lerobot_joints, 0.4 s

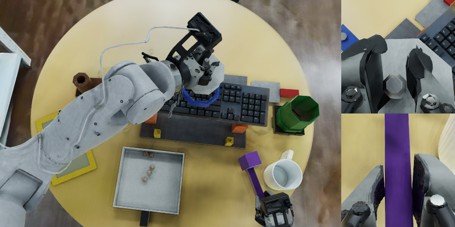R joints -116 -14 59 -123 -38 24 -8, 284 -245 59, 75 34 -57, 41 -91 0, 22. L joints 32 -69 -43 -97 42 9 -54, 559 -22 332, 64 -58 -51, -67 -74 0, 15. Camera 221 22 918, 31 5 -95, 16 -99 0
{"right_j1.pos": -115.9, "right_j2.pos": -14.3, "right_j3.pos": 59.0, "right_j4.pos": -122.6, "right_j5.pos": -38.2, "right_j6.pos": 24.5, "right_j7.pos": -8.1, "right_grip.pos": 18, "left_j1.pos": 32.4, "left_j2.pos": -68.6, "left_j3.pos": -43.1, "left_j4.pos": -97.1, "left_j5.pos": 41.5, "left_j6.pos": 8.9, "left_j7.pos": -53.9, "left_grip.pos": 12}

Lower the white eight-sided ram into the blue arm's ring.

{"right_j1.pos": -115.9, "right_j2.pos": -14.3, "right_j3.pos": 59.0, "right_j4.pos": -122.6, "right_j5.pos": -38.2, "right_j6.pos": 24.5, "right_j7.pos": -8.1, "right_grip.pos": 0, "left_j1.pos": 34.1, "left_j2.pos": -68.4, "left_j3.pos": -42.4, "left_j4.pos": -96.4, "left_j5.pos": 42.4, "left_j6.pos": 8.2, "left_j7.pos": -51.4, "left_grip.pos": 0}
